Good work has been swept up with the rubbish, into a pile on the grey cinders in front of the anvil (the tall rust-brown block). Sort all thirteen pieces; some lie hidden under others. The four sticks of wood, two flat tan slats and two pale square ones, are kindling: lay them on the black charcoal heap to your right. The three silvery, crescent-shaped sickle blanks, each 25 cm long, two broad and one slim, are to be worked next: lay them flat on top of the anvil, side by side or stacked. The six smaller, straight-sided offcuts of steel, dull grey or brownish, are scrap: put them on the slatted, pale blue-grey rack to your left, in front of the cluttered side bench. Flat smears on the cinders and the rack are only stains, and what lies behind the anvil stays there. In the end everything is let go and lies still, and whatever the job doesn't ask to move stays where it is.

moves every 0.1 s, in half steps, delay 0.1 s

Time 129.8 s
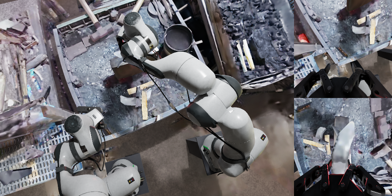C579 R494755371499600502468498595058e571661280 L436758262496600501600504494084e484628170

R478536498494498498490 L507526562498516492500
R480532494 L507520552498512492500
R480528492 L507514544500510494500
R480526492 L507510538500508494500
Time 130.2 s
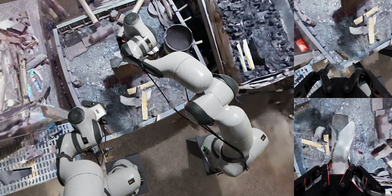C579 R493758372500600502468498595058e570664282 L437763268497600500599503485084e478625181

R480526492 L505508534500506494500
R480524492 L505504530500504494500
R480522492 L503502526500502494500
R478520492 L503502524500500494500
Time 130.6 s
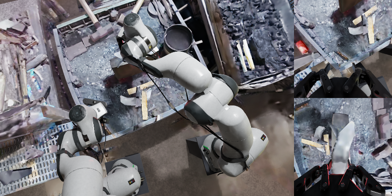C579 R493759372500600501468499595058e570664282 L438764270497600499598503482084e477625184

R478518494 L502502522
R478518494 L502500520
R480518494 L502500520
R482516494 L502502518
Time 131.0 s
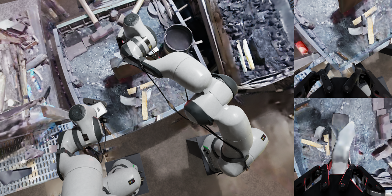C579 R493760371500600501467499595058e570665282 L438764271498600500598502482084e476625185

R486510496 L500502512
R490502498 L500502504
R494498498
R496498496 L498498496
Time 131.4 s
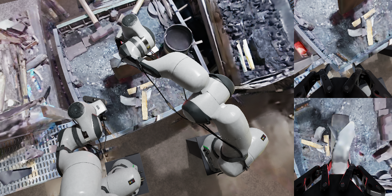C579 R491762371500600500467500594058e569668283 L439764273500600499598500482084e475624188

R498498496 L498496494
R498498496 L498496494
R500498496 L498496494
L500496496
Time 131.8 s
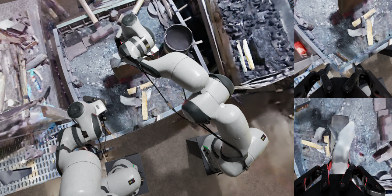C579 R491762371500600499467501594058e568668283 L438764273500600499598500482084e475624188

L500496496
R504498500 L502496496
R504498500 L502496496
R504498500 L502496496
R504498500 L500496498
R504498500 L500496498
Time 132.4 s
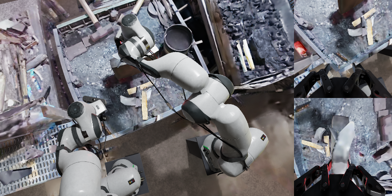C579 R490762371500600499467501594058e568668283 L438764273500600499598500482084e475624188

L500496498
hold
hold
hold
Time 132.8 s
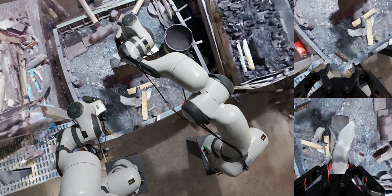C579 R491762371500600500467501594058e568668283 L438764273500600499598500482084e475624187

hold
L502504498
L500502498
hold
hold
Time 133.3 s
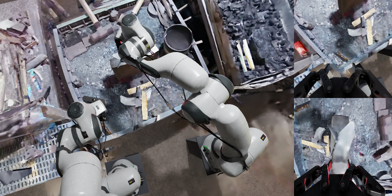C579 R491762371500600500467501594058e568668283 L438764272500600499598500482084e475624187

hold
hold
hold
hold
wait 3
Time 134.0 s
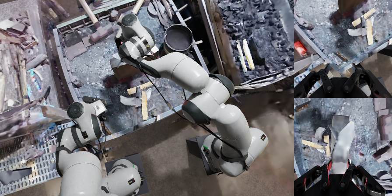C579 R491762371500600499467501594058e568668283 L438764272500600499598500482084e476624187

hold
R498500500502500500518
R498500500502500500518
R498500502502500500518
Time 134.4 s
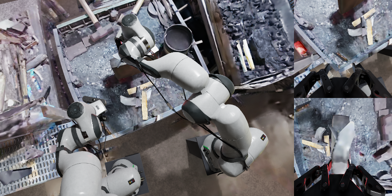C579 R491762371500600499467501594062e568667283 L438764272500600499598500482084e476624187

R500502502500500500511
R504486498
R506466494
R513452468498514498500
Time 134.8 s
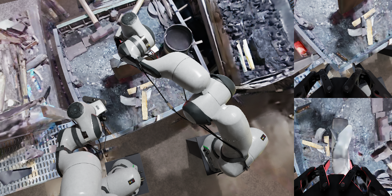C579 R490758371499600500467499594076e569665282 L438764272500600499598500482084e476624187

R517440444498530500500
R526460407498548500500
R535484379496560500500
R541506365498566502500
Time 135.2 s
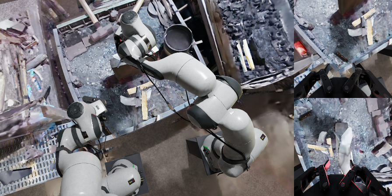C579 R492749364499600500481500598076e572657277 L438764273500600499598500482084e476624187

R545520361498570504500
R545530365500572504500
R543534369500572504500
R537542377502572504500
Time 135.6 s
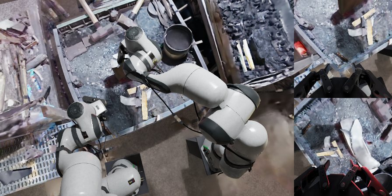C579 R496750345498600499516501599076e578644265 L438764272500600499598500482084e476624187

R531548383502570506500
R526560391502570506500
R522568397502570506500
R518580406504570506500
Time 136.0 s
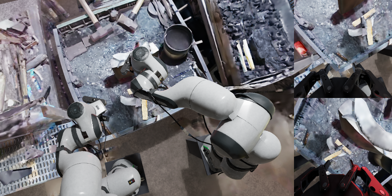C579 R501757327497600500550501587076e583637256 L438764272500600499598500482084e476624187

R512588410504570506500
R508594414504570504500
R506596416504570504500
R502602416504570504500
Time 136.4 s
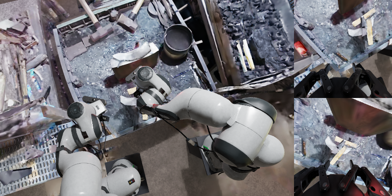C579 R504770313496600503577501564076e583635252 L438764272500600499598500482084e476624187

R500610418506568504500
R496622422506568504500
R494630428506568502500
R493628442506564502500
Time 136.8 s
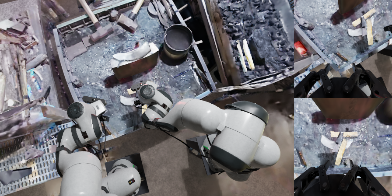C579 R507785299496600506595502532076e578637249 L438764272500600499598500482084e476624187

R489624456506558502500
R486608478506540502500
R484596492504522502500
R482578504504510502500
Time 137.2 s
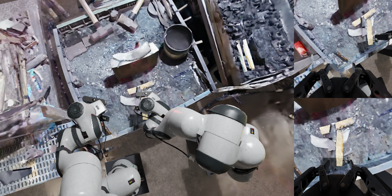C579 R508801291498600508600502506076e567644247 L438764272500600499598500482084e476624187

R476564511502506502500
R470552509
R468546505
R468542503
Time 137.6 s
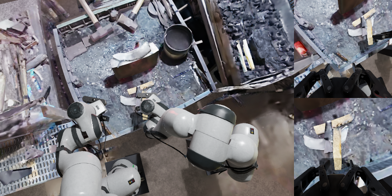C579 R509808292499600510600501503076e562648248 L438764272500600499598500482084e476624187

R470540503
R472534501
R474530501
R474526501
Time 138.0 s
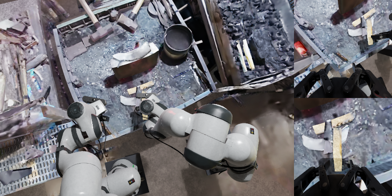C579 R509810292499599510600501503076e560650249 L438764272500600499598500482084e476624187

R474524501
R474522501
R474522501
R478522500
